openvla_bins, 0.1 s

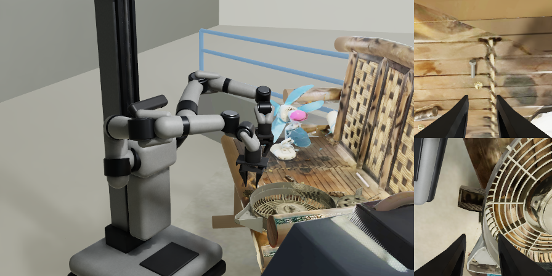R 150 156 1620, -1 93 38, 97 11 -23, 32. L 239 63 2021, 0 94 34, -4 -34 94, 28. Base. Camera 834, 0 -94 -34

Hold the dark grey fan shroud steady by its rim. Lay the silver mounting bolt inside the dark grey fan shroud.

128 128 128 128 128 128 92 128 128 128 128 128 128 79 132 128 127
